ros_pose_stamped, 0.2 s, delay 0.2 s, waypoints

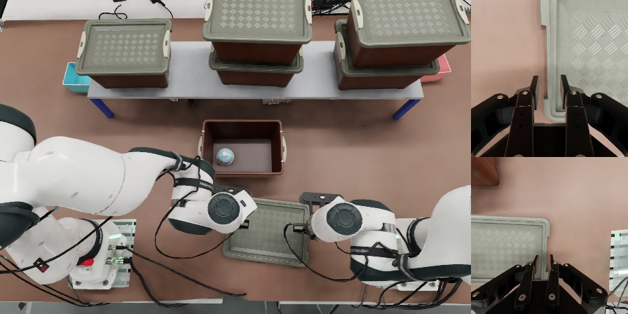R 26 -192 67, 1 -2 -100, -8 -100 2, 30. L 48 81 67, -1 2 -100, -14 -99 -2, 28. Camera -43 32 1036, 32 2 -95, 0 -100 -3
right_pose: {position: {x: 0.0260, y: -0.1915, z: 0.0674}, orientation: {x: 0.999, y: -0.038, z: 0.005, w: 0.009}}
right_gripper: {position: 0.0300}
left_pose: {position: {x: 0.0481, y: 0.0807, z: 0.0669}, orientation: {x: -0.997, y: 0.070, z: 0.004, w: 0.010}}
left_gripper: {position: 0.0278}

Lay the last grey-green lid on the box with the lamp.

right_pose: {position: {x: 0.0219, y: -0.1869, z: 0.0683}, orientation: {x: 0.999, y: -0.052, z: 0.003, w: 0.002}}
right_gripper: {position: 0.0311}
left_pose: {position: {x: 0.0506, y: 0.0797, z: 0.0678}, orientation: {x: -0.999, y: 0.054, z: 0.000, w: -0.001}}
left_gripper: {position: 0.0275}
